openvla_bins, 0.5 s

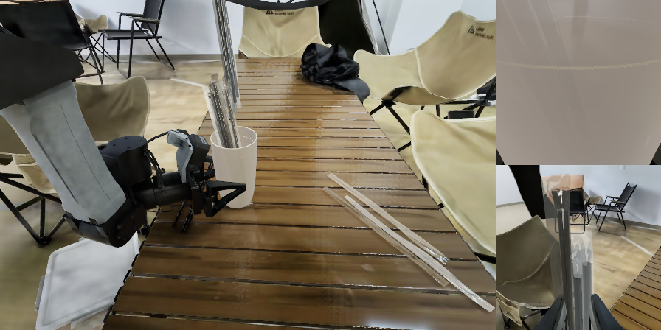R -39 -275 325, -61 -44 66, 79 -38 48, 18. L -33 22 507, 92 -18 36, 40 52 -76, 77. Camera 387, -2 -81 -59

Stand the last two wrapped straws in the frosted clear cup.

122 139 136 120 129 123 42 128 128 128 128 128 128 186
